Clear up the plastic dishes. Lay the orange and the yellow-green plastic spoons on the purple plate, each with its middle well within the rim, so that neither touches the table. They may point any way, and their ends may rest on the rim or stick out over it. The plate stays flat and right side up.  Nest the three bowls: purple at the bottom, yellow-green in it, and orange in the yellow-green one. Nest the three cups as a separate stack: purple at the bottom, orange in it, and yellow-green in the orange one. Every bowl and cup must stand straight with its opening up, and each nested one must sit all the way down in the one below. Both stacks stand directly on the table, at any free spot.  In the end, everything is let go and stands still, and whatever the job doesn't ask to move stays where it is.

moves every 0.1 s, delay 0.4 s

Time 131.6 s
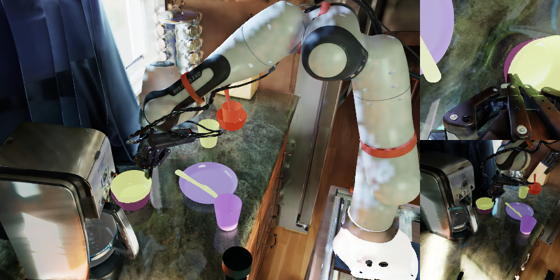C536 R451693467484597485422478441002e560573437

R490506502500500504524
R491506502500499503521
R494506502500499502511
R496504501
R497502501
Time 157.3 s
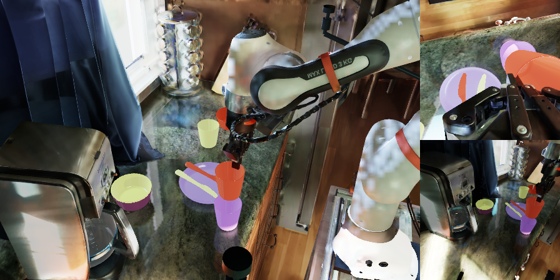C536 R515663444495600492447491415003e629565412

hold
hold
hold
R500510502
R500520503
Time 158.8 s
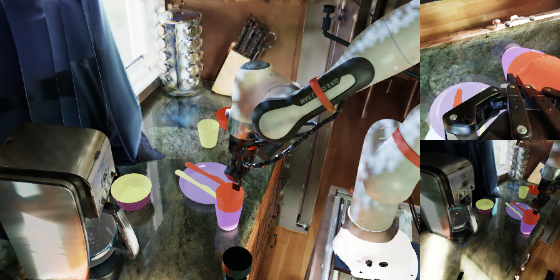C536 R516681442493599490444488418003e624563415

R497503501499496500521
R497503501499497500521
R498503501500498499519
R498503501500498499508
R498501501
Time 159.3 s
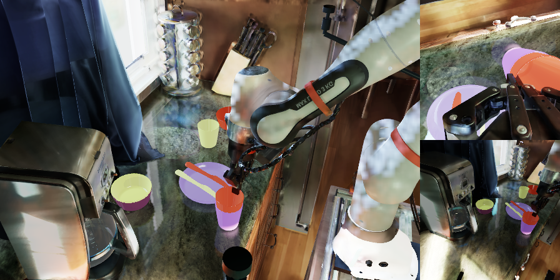C536 R516684442493599490444488418003e621562417

R498500501
R498498501
R498498501
hold
hold
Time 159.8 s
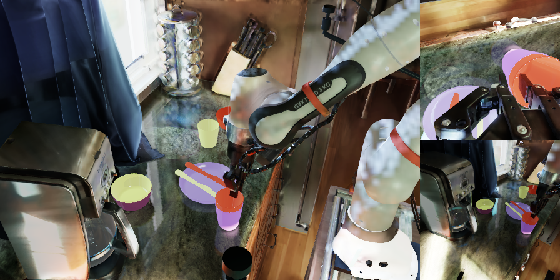C536 R516685442493599489447487416024e619561417

hold
R502500501
R502500501
R502500501
R502500501
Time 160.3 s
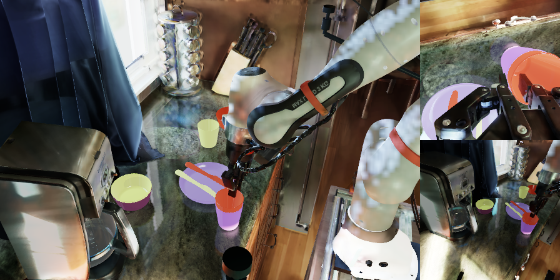C536 R515685442493599489447487416023e619561417

R502500501
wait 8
R501491501
R501481501
R498474516500500500512
R496469530501500501512
R493472553500499501509
R491477569500497501500
R489484580499496501500
R486492585499495500500
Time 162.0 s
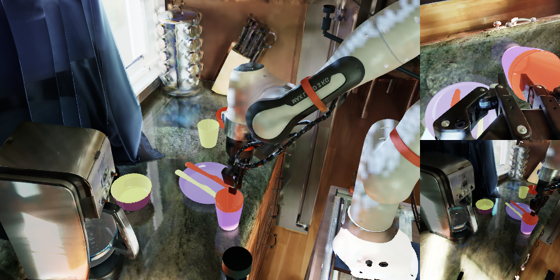C536 R515682444495599489447488416031e619561417

R483499587499495499500
R481503589499494498500
R479506589499494497500
R478507590499493497500
R478508591499493498500
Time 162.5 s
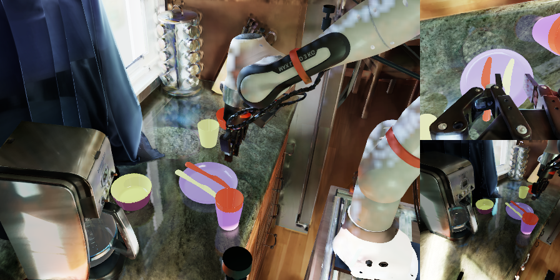C536 R514673466492599491450488415036e616561419

R478509592499493498500
R478510591499494498500
R476511590499495499500
R475511581498496500500
R476511573498496500500
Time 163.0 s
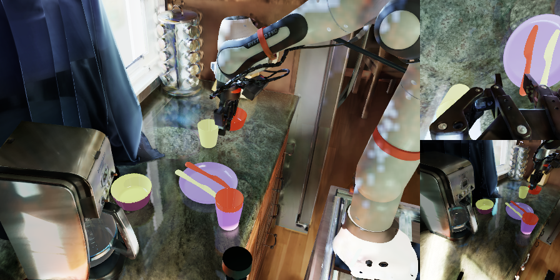C536 R509673502494599490456488411036e596561434

R479510555498497500500
R481508541
R484505524
R486501512
R489499505
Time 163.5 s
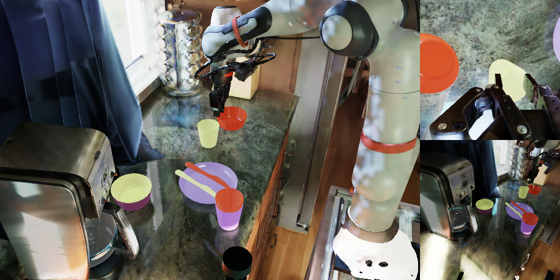C536 R506676532496599489461489409036e579567449

R491498502
R492498501
R492499501
R494500501
R496501501
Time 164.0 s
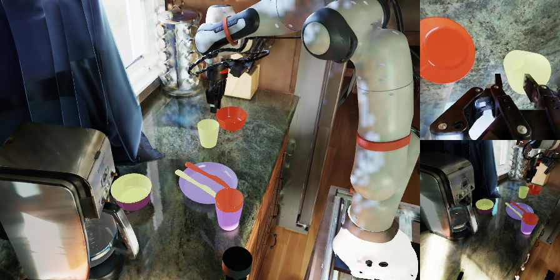C536 R503678540497599489462489408036e572571456

R497501500
R498501500
hold
hold
hold
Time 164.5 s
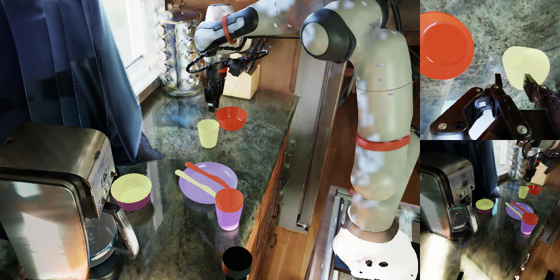C536 R502677540496599488462487408036e572572456

hold
R500509498
R499518497
R499529496
R498537495
R498533497
R498527498503500502500
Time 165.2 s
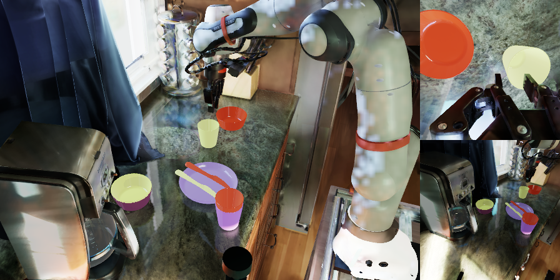C536 R501678540496599488462487408036e571572456

R498516499503500502500
R499508499503500502500
R499503499503500502500
R499502499503500503500
R499502499503500503500
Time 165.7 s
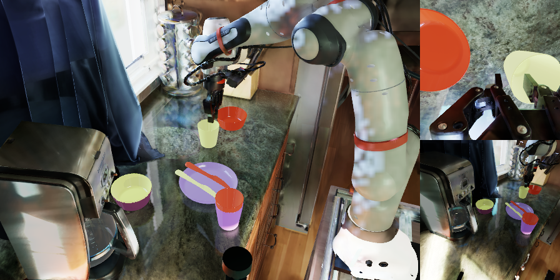C536 R501688539498599486462486409036e568575458

R499503499503500502500
R500502497502500502464
R500500496501500501464
R501498496500500501468
R501496498500500501479
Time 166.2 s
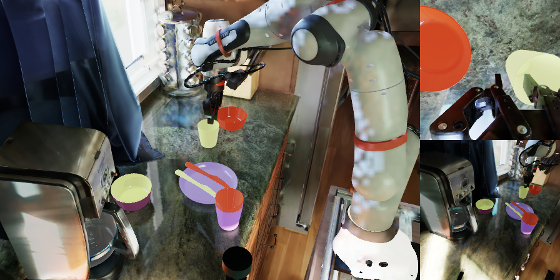C536 R501690539497599487462487408036e567575458

R502496499500501501489
R501498500
hold
hold
R500501502
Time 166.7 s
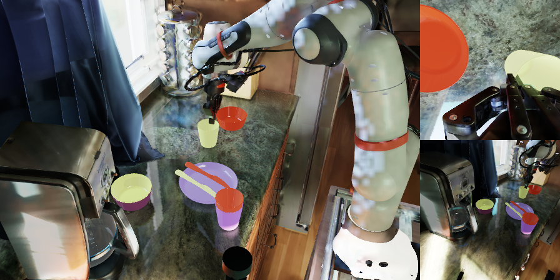C536 R500690538496599489462488408003e568575458

R499501502
R499501501
R499501501
R499501501
R499501501
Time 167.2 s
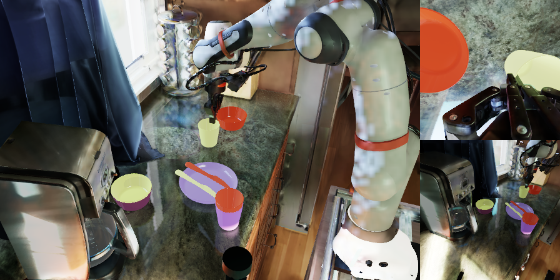C536 R501690538495599489462488408003e569574457

R499501501
R499501501
R499501501
hold
R499501501
R499501501
R499501501
R499501501
R499501501
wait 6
R500490500
R500481498
R503465484
R507451468
R513442444
R519440426499498498497
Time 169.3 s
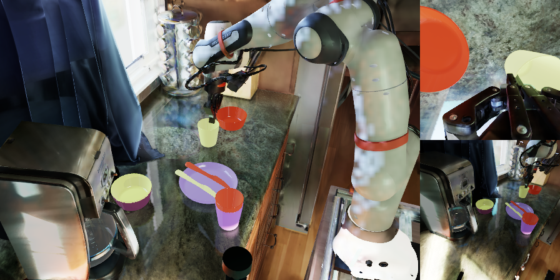C536 R500689539495599489462488408003e569574457

R526447411499498497497
R531455403499498497497
R534465399499499497497
R536472399
R537478399
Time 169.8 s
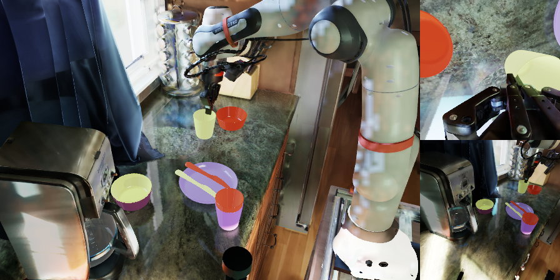C536 R497676532493599489461488409003e574569451

R537482401
R538486402
R538489403
R538493404
R537496405
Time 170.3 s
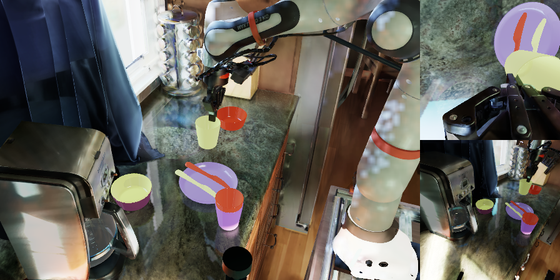C536 R501661496494599488461486409003e596560433

R535500414
R532503423
R529504443
R525505459
R521504476
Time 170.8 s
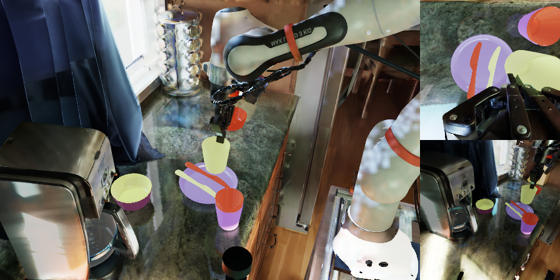C536 R506657462495599489462488408003e615561420

R517504487
R515503492
R513503493
R513502493
R513502494
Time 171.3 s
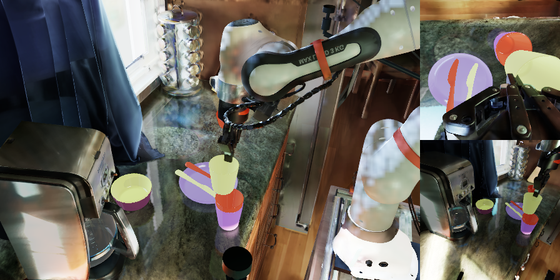C536 R510658444495599490462488408003e626563415

R512501494
R509500495
R505499497
R502499499
hold
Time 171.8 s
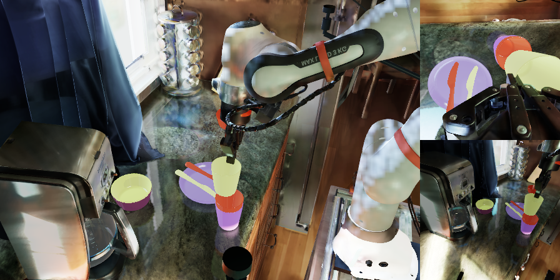C536 R512658444495599489462488408003e627564414

hold
hold
hold
hold
hold
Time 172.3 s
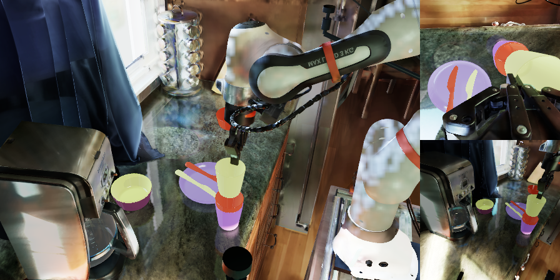C536 R514658442495599489462488408003e630565414

hold
hold
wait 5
R498499501
R498499501
hold
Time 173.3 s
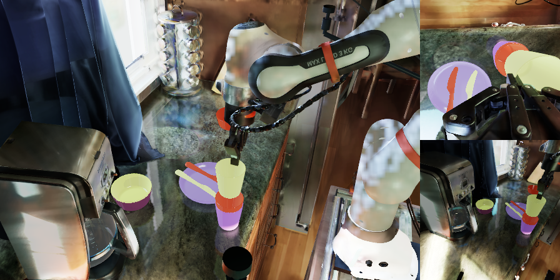C536 R514659442496599488462488409003e629565414

R500509502
R501519503
R501537503
R500553503
R500557502
R501555501
R500541500
R500529500500498503497
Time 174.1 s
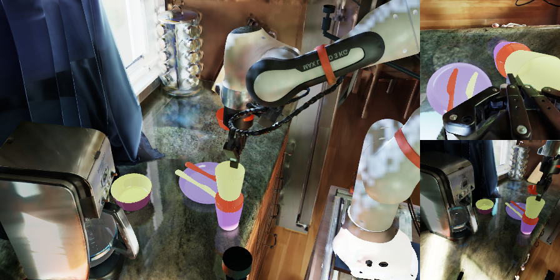C536 R514663443497599488461488409003e627564415

R499516500500498503497
R500509501501498503497
R500505501501498503497
R500504501501498503497
R500504501501498503521
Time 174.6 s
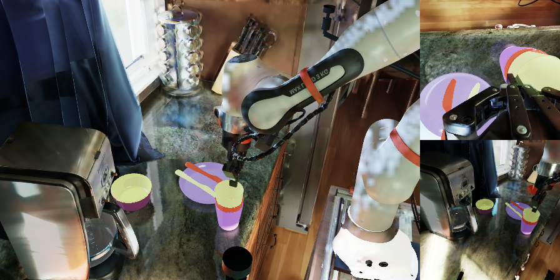C536 R514679443498599488460488409003e619561418

R500505501501498503521
R501504500501499503519
R502503499500499502508
R502501499
R502499499
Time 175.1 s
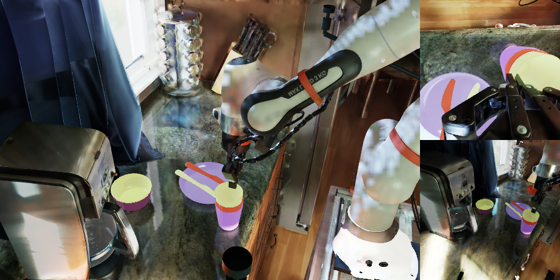C536 R514680443498599488461488409010e618561419

R501498500
R501498500
R501498500
hold
hold
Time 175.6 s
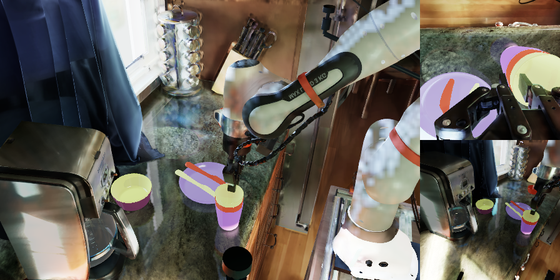C536 R514681443496599488463487408023e618561419

hold
R501491500
R501483501
R502474515500501499514
R505468529499501499514
